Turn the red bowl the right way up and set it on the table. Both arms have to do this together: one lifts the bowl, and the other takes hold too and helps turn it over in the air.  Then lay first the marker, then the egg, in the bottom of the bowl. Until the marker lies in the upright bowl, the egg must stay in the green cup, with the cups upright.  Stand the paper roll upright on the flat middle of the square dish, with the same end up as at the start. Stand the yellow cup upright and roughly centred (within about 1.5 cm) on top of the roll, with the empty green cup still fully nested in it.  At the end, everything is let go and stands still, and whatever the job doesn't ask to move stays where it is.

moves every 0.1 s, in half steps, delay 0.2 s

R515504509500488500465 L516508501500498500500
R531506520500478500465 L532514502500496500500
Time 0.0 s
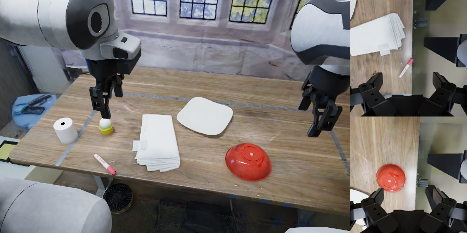C542 R578598351500600502485502401085e558517232 L456601369499600499483499401085e435517253

R560514539500458500468 L568530506500490500500
R585520556498442500477 L603548510500484500500
R602528569496430498485 L633568513498478500500
R606532576494424498494 L649582514496476498500
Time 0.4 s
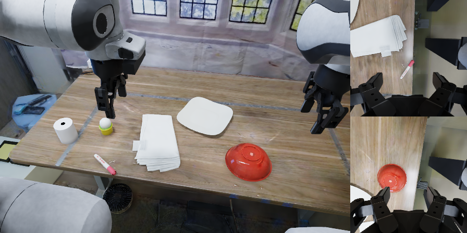C542 R582598353500600504498504400060e559515235 L461602369499600501485500401085e436516254

R607534582494422498500 L657588514496474498500
R605532584494420498500 L659588517494474498500
R607532584494420496500 L661584519494472498500
R609530584494418496500 L663582523494472498500
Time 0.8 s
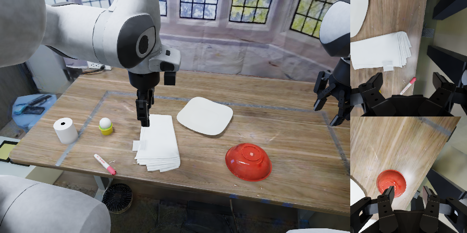C542 R598602362499600504535504406050e566511247 L482611371499600502496502400085e440512264

R609530584494418496500 L668582525494472496500
R611532584494418496500 L670582525494472496500
R609532586496420496500 L670584525494472496500
R607532586496420498500 L668586527494472498500
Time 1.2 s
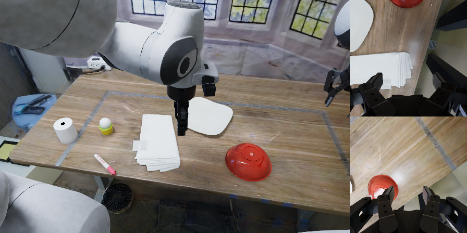C542 R614605372499600502570503428050e571508264 L504621372499600503508503400085e447509280

R601532583496426498500 L668588529494474498500
R594530581496430498500 L670588529494474498500
R576526568496444498500 L672590529494472498500
R559522555496456500500 L674592527494472498500
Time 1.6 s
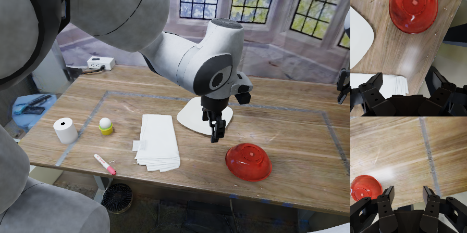C542 R629608382500600501592501461050e574509280 L527631374499600503521503402085e455510300

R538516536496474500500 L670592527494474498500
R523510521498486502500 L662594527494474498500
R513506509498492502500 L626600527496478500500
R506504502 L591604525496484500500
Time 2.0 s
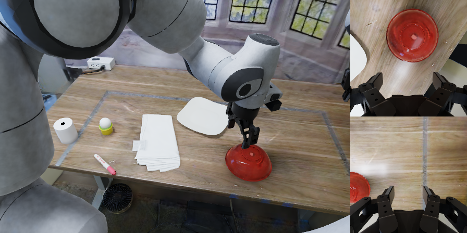C542 R637611390501600501598499481050e576512291 L551641376500600502533502405085e465518320

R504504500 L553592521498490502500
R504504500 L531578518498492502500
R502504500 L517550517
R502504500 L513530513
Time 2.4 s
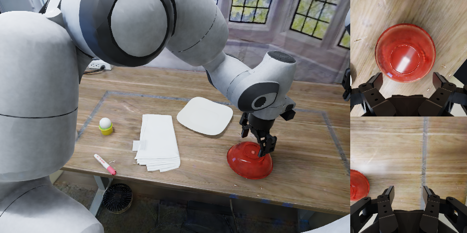C542 R638611390501600501599499483050e576512293 L563654378500600499539499408085e475528331

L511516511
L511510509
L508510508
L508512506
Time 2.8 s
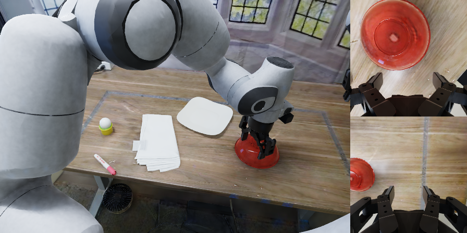C542 R638611390500600500599500484050e576513294 L564657379500600498540499409085e477531333

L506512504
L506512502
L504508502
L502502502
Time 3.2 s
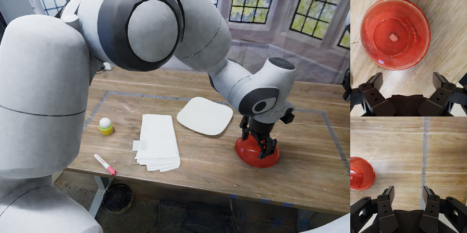C542 R638612390500600500599500484050e576513294 L565658379499600499541500409085e477531334

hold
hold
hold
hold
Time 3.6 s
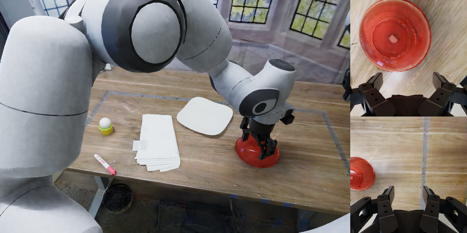C542 R638612390500600500599500484050e576513294 L566659379499600499541500409085e478532334

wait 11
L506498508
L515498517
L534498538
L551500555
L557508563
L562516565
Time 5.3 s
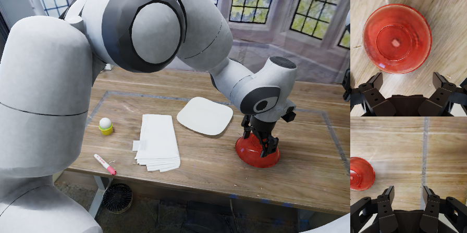C542 R638612390500600500599500484050e576513294 L568657382501600500542500409085e478533335

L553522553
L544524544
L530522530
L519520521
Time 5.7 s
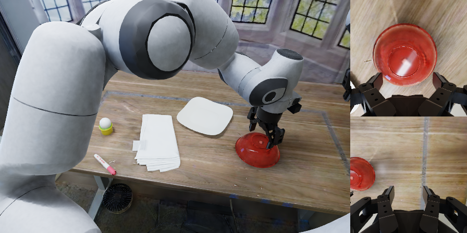C542 R638611391500600500599500484050e576513294 L574656389501600501542500409085e482538338

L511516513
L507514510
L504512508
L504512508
